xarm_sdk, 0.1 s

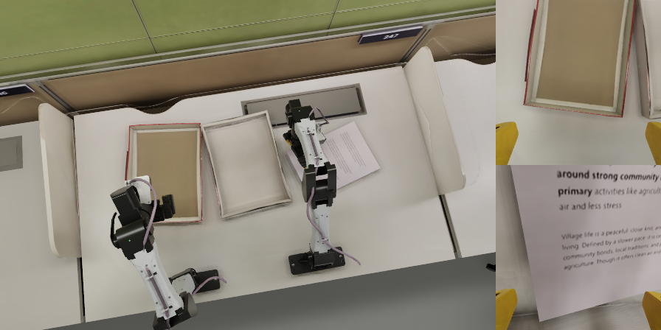R 401 -244 56, -29 -6 -96, -92 -26 29, 94. L 269 274 315, 45 -1 -89, -1 -100 1, 94. Camera 81 10 1431, 22 -4 -98, -18 -98 0
right.set_servo_cartesian([400.9, -244.2, 55.6, 163.0, 0.9, -74.7])
right.set_gripper_position(850)
left.set_servo_cartesian([269.5, 274.3, 315.1, 179.5, -26.7, -0.4])
left.set_gripper_position(850)

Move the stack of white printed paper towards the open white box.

right.set_servo_cartesian([400.8, -245.4, 49.1, 163.0, 0.8, -74.7])
